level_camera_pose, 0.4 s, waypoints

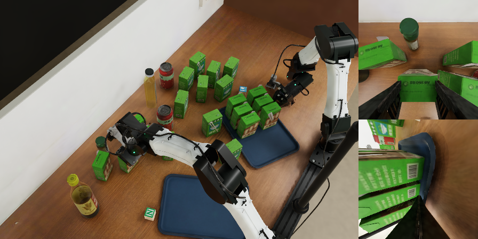R 371 1080 821, -74 48 -47, 40 88 26, 0. L -180 1009 574, -43 86 28, 55 1 83, 53. Camera 1101, 0 82 58, 100 0 0
R593770455426548453540588526000 L455752394457586528555501583053

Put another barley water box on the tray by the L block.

R595773454430553451544585529000 L470727387454581536560499580030
